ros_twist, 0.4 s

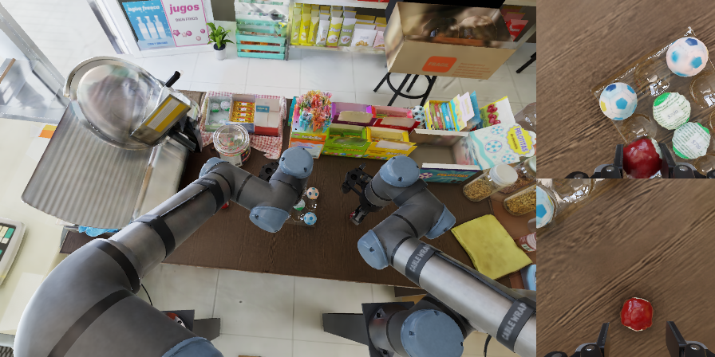R 350 -274 68, 1 0 -100, 74 -67 0, 51. L 367 -32 83, -1 1 -100, 74 -67 -1, 33. Camera 67 48 939, 43 -3 -90, -3 -100 2

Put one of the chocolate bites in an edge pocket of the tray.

right_twist: {linear: {x: 0.004, y: -0.004, z: -0.059}, angular: {x: 0.00, y: 0.00, z: 0.00}}
right_gripper: {position: 0.052}
left_twist: {linear: {x: 0.002, y: 0.000, z: -0.049}, angular: {x: 0.00, y: 0.00, z: 0.00}}
left_gripper: {position: 0.018}
